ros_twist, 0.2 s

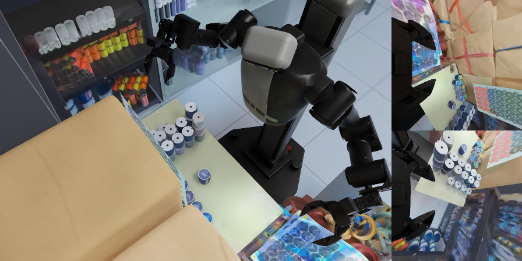R 270 -456 226, 53 19 -83, 35 -94 0, 92. L 268 445 224, 75 -32 -59, -39 -92 -1, 92. Camera 741 408 1380, -33 -40 -86, -77 64 0

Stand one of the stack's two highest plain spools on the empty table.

right_twist: {linear: {x: -0.006, y: 0.046, z: 0.000}, angular: {x: 0.00, y: 0.00, z: 0.20}}
right_gripper: {position: 0.092}
left_twist: {linear: {x: 0.000, y: 0.000, z: 0.000}, angular: {x: 0.00, y: 0.00, z: 0.00}}
left_gripper: {position: 0.092}
